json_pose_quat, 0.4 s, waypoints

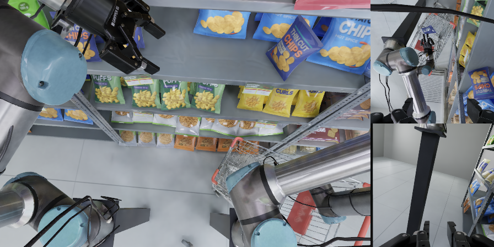R 195 -272 -283, -16 92 -35, 95 24 20, 30. L 350 27 415, -10 -69 -71, 99 -3 -11, 80. Camera 75 -41 840, 31 2 -95, 6 -100 0
{"right": {"position": [0.195, -0.272, -0.283], "rotation": [0.397, -0.457, -0.681, -0.412], "gripper": 0.030}, "left": {"position": [0.350, 0.027, 0.415], "rotation": [0.224, 0.650, 0.658, -0.307], "gripper": 0.080}}

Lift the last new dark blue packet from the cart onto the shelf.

{"right": {"position": [0.191, -0.368, -0.482], "rotation": [0.373, -0.456, -0.791, -0.168]}}
